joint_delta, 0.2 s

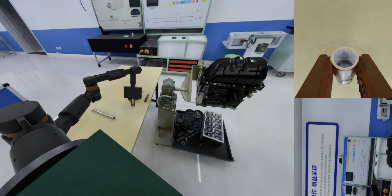R joints 142 14 150 136 101 -88 -33, 107 -494 620, 99 1 15, 15 -1 -99, 72. L joints 5 54 -4 -56 -102 104 -45, 481 491 41, -42 -17 -89, 40 -92 -1, 13. Base. Head 35 43. Camera 92 32 625, 59 46 -66, 57 -82 -6

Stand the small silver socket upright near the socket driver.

L500450487353551449391494 B500500500
